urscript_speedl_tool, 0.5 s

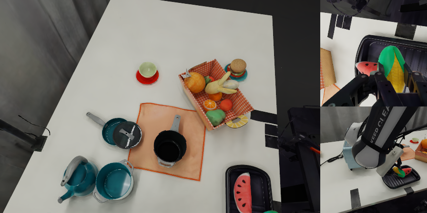R 313 669 -26, 27 72 63, 7 64 -76, 32. Camera 775, 0 89 46, 100 0 0

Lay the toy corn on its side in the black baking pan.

speedl(in_tool([0.000, 0.000, -0.002, 0.00, 0.00, 0.00]), a=5)
rq_move(254)
